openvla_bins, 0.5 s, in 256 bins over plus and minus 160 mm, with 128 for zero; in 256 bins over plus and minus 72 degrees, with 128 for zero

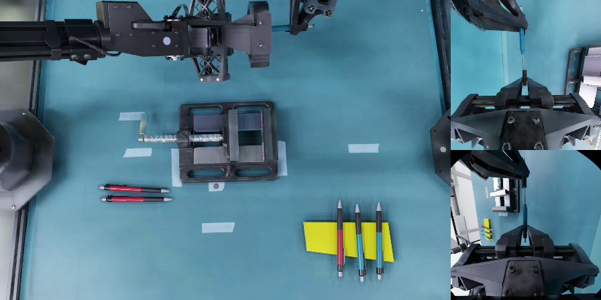R 128 -228 719, -27 66 70, -1 -73 68, 8. L 6 -212 725, 37 -29 88, 5 95 29, 8. Camera 782, -4 -22 -98

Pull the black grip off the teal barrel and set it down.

127 127 128 128 128 129 0 128 128 128 128 128 128 0
